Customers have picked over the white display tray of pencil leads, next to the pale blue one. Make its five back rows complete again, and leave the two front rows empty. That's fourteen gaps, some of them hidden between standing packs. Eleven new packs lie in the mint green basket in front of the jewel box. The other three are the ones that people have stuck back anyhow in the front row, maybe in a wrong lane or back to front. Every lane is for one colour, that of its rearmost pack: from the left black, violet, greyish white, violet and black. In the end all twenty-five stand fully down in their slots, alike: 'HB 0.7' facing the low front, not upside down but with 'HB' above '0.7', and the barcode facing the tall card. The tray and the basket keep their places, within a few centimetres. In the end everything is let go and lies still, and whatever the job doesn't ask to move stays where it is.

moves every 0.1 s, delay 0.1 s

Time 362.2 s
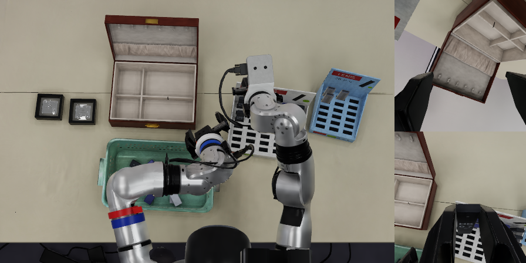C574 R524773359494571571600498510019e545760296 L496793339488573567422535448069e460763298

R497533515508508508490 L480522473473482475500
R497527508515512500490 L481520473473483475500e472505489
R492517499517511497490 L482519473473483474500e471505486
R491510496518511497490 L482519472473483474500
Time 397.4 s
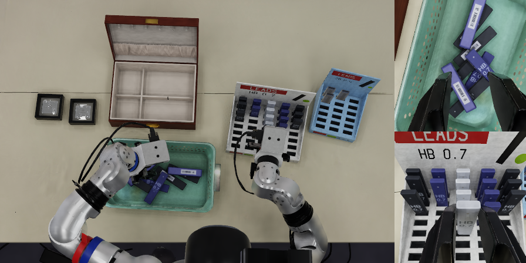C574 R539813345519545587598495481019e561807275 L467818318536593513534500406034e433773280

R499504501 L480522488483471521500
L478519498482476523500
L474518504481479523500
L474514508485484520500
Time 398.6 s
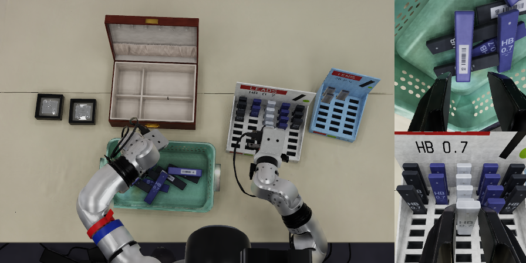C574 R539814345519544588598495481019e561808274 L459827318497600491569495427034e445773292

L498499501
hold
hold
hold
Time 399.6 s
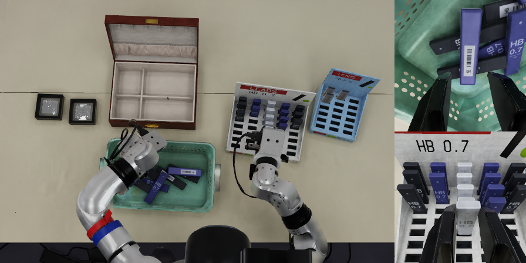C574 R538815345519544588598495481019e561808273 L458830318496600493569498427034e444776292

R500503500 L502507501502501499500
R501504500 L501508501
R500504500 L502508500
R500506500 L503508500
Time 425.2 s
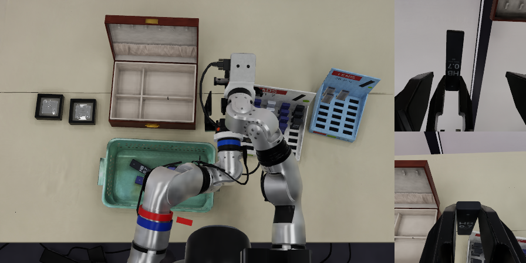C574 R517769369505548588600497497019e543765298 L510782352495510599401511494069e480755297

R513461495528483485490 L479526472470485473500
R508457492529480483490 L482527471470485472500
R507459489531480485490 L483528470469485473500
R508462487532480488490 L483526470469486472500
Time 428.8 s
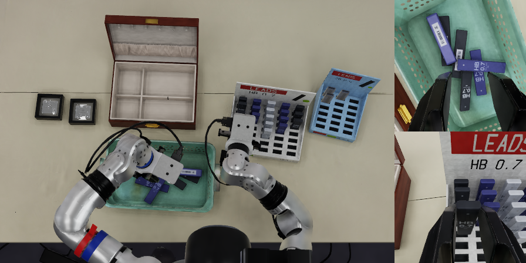C574 R522812352520545587598495480019e552802286 L473816316529595490445508417034e435768283

R497505501 L494514492508539506500
R497501500 L493514493508539506500
R498501499 L493513492508539507500
R498500499 L493514492507539507500e504499505
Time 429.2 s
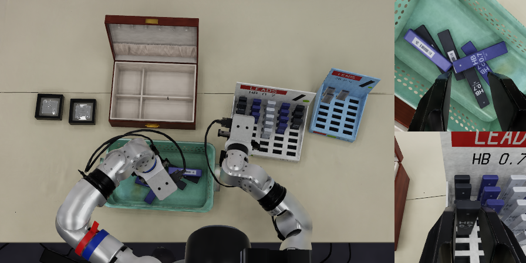C574 R522814352520544587598495480019e551803285 L472819314518598489413511452034e436770284

R497500499 L493514492507539506500e504498505
R498499499 L493514492507539506500
R498499500 L493515491507539506500
L494514492507538506500
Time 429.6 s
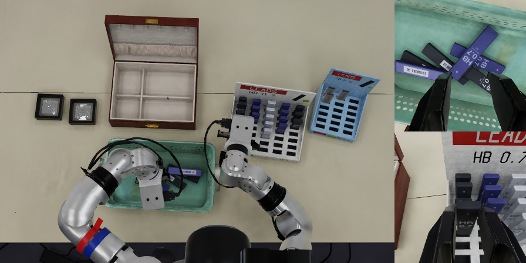C574 R522814352519544588598495481019e551803285 L471823312508600493400507498034e437770285

L494513492507537506500
Re497504498 L495511494506534506500
Re497504498 L495510495506530505500
R503499500 L497508496505524504500
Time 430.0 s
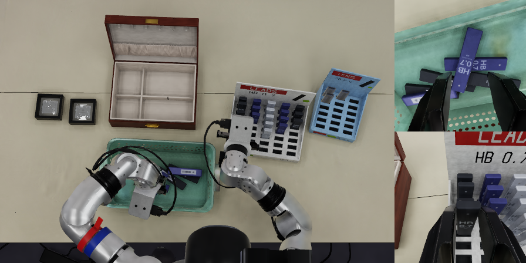C574 R521814352519544588598495481019e551803285 L469827309501600500408501539034e437772285

R502499500 L497506497504519503500
L499503498502511502500
L500502498501505501500
L501502498
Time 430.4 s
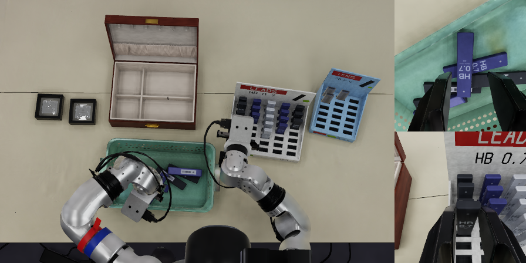C574 R522814352519544588598495481019e551804284 L469828309498600504415497553034e437773285

L501502499
L500502499
L500502499
L500502499
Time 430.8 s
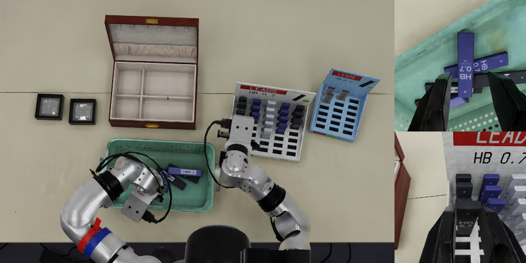C574 R522814352519544588598495481019e551804284 L469828308498600504416497553034e437774285

hold
hold
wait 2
R499500500 L500503500
R499501500 L500506500
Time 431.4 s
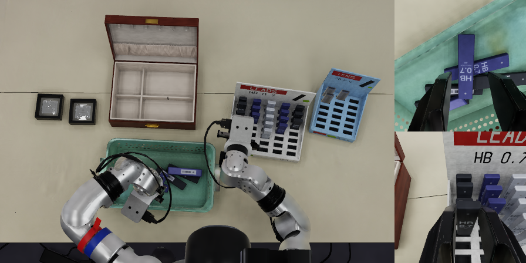C574 R522814352519544588598495481019e551804284 L469829308498600503416497554034e437774285

R499502500 L500508501
R500502501 L499507502
R499503500 L499507502
R500504500 L499508502
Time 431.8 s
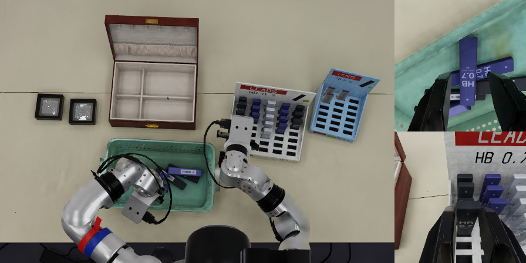C574 R521814352519544588598495481019e550804284 L469832308499600503416497554034e437776285

R499504500 L499508501
R499504500 L499508502
R500504500 L499507502
R500504500 L500505501
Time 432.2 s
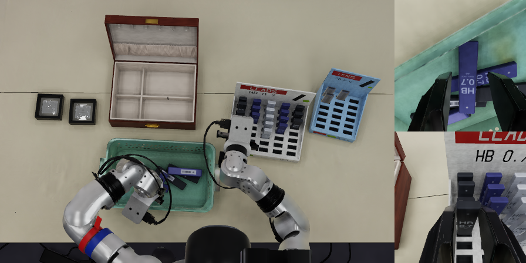C574 R521815352519544588598495481019e550804284 L469835308499600503416497554034e437778285

R500505500 L500505501
R500506500 L500507501
R500506500 L500507501
R499507500 L499506501
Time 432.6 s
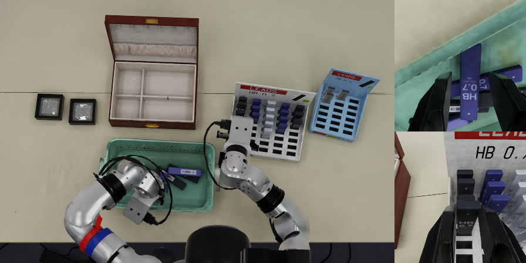C574 R522816352519544588598495481019e550805284 L469837308499600503416497554034e438779285

R499509500 L499504501
R499508501 L499503501
R500508501 L500502501
R500509501 L500502500
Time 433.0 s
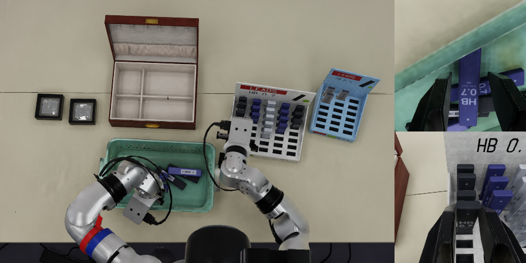C574 R521818353519544588598495481019e550805283 L469839308499600503416497554034e438780285

R499510500 L500502500
R499508500
R499505500
R500503500
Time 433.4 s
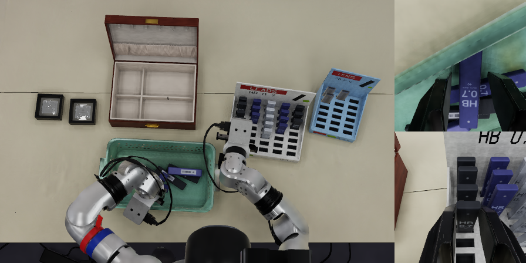C574 R521820353519544588598495481019e550806283 L469839308498600503416497554034e438781285

hold
hold
hold
hold
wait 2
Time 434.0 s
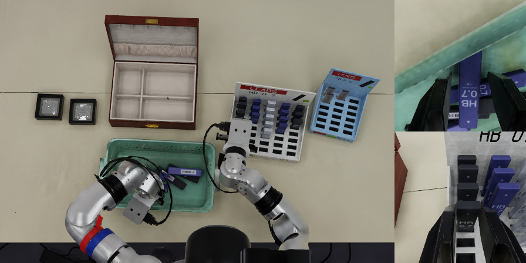C574 R521821353519544588598495481019e550806282 L469839308498600503416497554034e438781285

hold
hold
R500500500500500500514 L500500500499500499474
R500500500500500500509 L500500500499500499474
R500500500500500500505 L499500500500500500487
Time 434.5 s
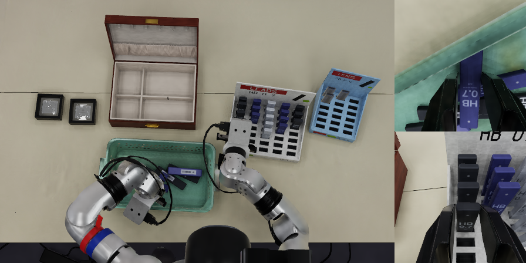C574 R521821353519544588598495481029e550806282 L469839309499600503415498553019e438781285

L500500500500501500490
L500500500500501500490
L500500500500500500490
hold
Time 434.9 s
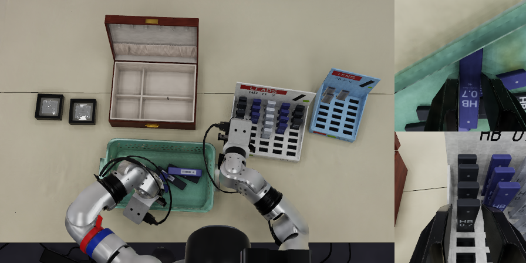C574 R521821353519544588598495481029e550806282 L469839309499600503416498554019e438780285

hold
R500488496 L500489499
R499477492 L500478499
R496458497499500508500 L504463506503499500490
R495446505500501515500 L507456512505498500490
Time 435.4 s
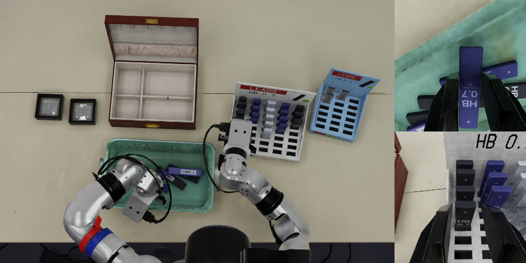C574 R521814351519544588598496481029e550803285 L469832310499600506415496553019e438777286

R495438512499502522510 L515459531514494500490
R495436515498502526510 L520466547521491500490
R496435516499501527506 L525469559527488499490
R498437515500501526500 L526466564530487498490
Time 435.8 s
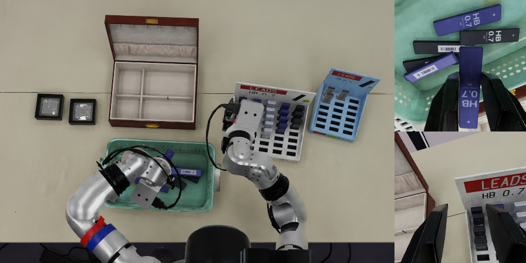C574 R520789357510546588595523478038e549795291 L477819323499596527412486546019e442771290

R504442509511496515500 L528462565533487497490
R509447504521493506500 L530459564534487495490
R505458495521489491500 L534456560536488493490
R499465489516487481500 L536453558538488491490
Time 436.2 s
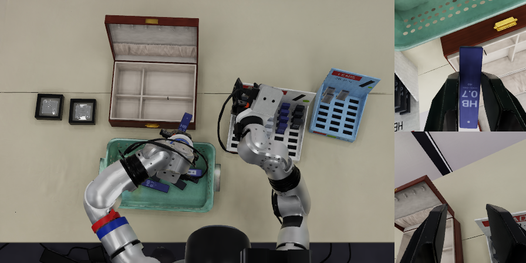C574 R523771359500530596593535489038e550787295 L490808343498580560406478527019e452772296

R487482487498489477500 L540451550539490488490
R476495486483490478500 L541449543540491486490
R475507490476493481500 L538451533537493486490
R480514493475495483500 L533455525533494487490
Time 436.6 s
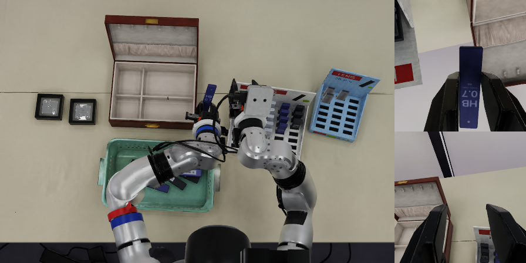C574 R517765355498538592600509499038e549778297 L506794356503548588401486510019e463775299

R487518504482497488500e477480504 L525464518526496490490
R492518513488498493500e482489502 L520469514522497492490
R499512512495500497500 L510478509514498495490
R502502506 L504484505509499498490
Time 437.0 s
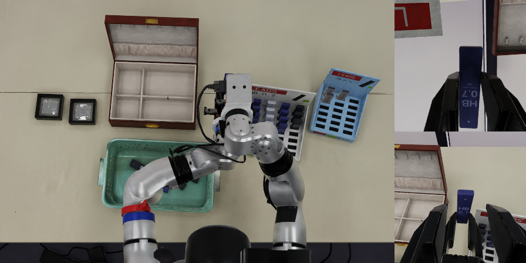C574 R513771358501554584600498500038e543772298 L514787360503527596400496505019e470777300

R499498501 L501488503505499499490
R498498500 L502490501504500500490
R498498500 L502490501503500500490
R498497499 L502490501503500500490
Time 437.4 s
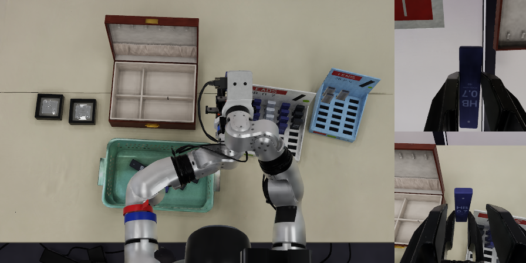C574 R513772358501554584600498500038e542771298 L514786361502525597400496503019e471777300

R499498499 L501493501
L500497500
L500498500
L501498500
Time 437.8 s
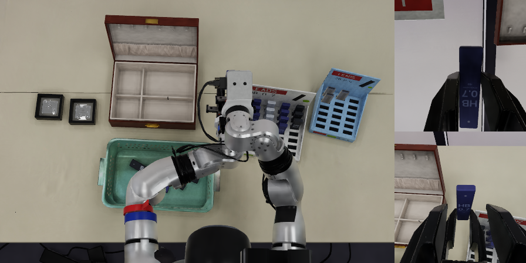C574 R513771358500554584600498501038e542771298 L514785361502523597400496503019e471776300

hold
hold
hold
hold
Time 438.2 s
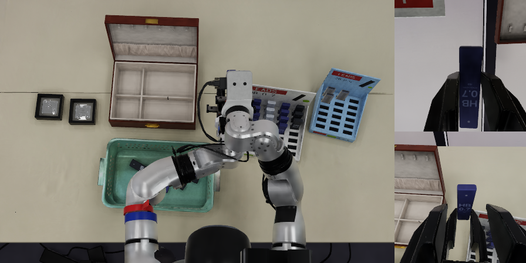C574 R513771358500553585600498501038e542771298 L514784361502523597400496503019e471776300

R499504508
R499507516
R502509520
R504510519500502500500
R504507513
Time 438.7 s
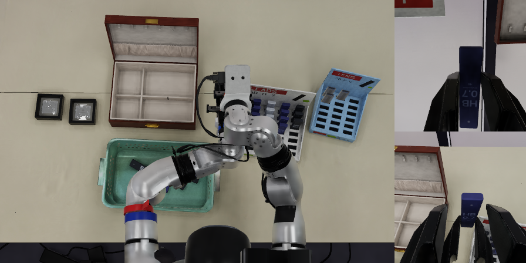C574 R512773363498554584600500502038e541769298 L514784361502523597400496503019e471776300

R504503507
R504500503501501499471
R503499502501501499471
R503499502501501499484
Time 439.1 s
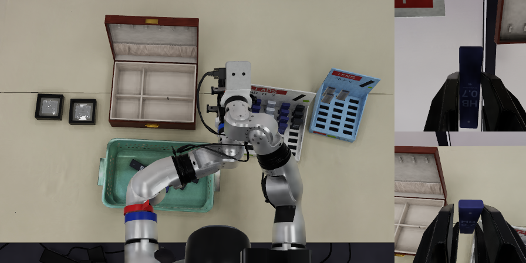C574 R512774364498554584600500502019e541769298 L514784361502523597400496503019e471776300

R502499501501501499490
R502499501501501499490
R502499501501501499491
R502499501
